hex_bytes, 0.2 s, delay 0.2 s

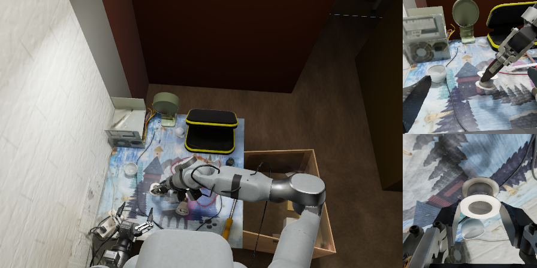R -157 1227 398, -58 81 11, -61 -34 -71, 46. L -206 1143 307, 20 26 95, 98 -3 -20, 100. Camera 1295, 2 88 47, 100 -2 0

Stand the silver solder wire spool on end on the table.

8FF86283E84F86D58FB29800800800800800800000
